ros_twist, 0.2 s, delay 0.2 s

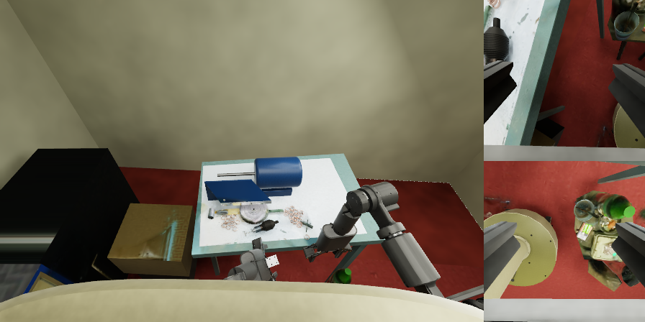R 437 -265 83, 0 0 -100, 18 -98 0, 78. L 425 -81 78, 45 -34 -83, -88 -34 -34, 78. Base. Camera 115 -2 894, 69 3 -72, 3 -100 -1

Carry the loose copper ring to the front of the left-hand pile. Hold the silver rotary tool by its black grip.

right_twist: {linear: {x: 0.000, y: 0.000, z: 0.000}, angular: {x: 0.00, y: 0.00, z: 0.00}}
right_gripper: {position: 0.078}
left_twist: {linear: {x: 0.000, y: 0.000, z: 0.000}, angular: {x: 0.00, y: 0.00, z: 0.00}}
left_gripper: {position: 0.078}
cmd_vel: {linear: {x: 0.048, y: 0.000}, angular: {z: 0.00}}
